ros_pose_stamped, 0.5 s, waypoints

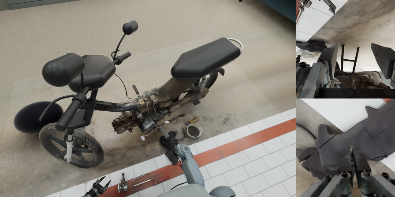R 374 -253 139, 25 -6 -97, -66 72 -22, 6. L 294 337 240, 51 -55 -67, 73 68 -1, 49. Camera 112 74 1493, 53 -14 -83, -26 -96 0
right_pose: {position: {x: 0.3740, y: -0.2529, z: 0.1387}, orientation: {x: -0.368, y: 0.920, z: -0.076, w: 0.108}}
right_gripper: {position: 0.0060}
left_pose: {position: {x: 0.2943, y: 0.3373, z: 0.2401}, orientation: {x: 0.362, y: 0.838, z: -0.165, w: 0.374}}
left_gripper: {position: 0.0489}

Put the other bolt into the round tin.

right_pose: {position: {x: 0.4729, y: -0.4295, z: 0.1300}, orientation: {x: -0.078, y: 0.974, z: -0.107, w: 0.185}}
right_gripper: {position: 0.0000}
left_gripper: {position: 0.0495}
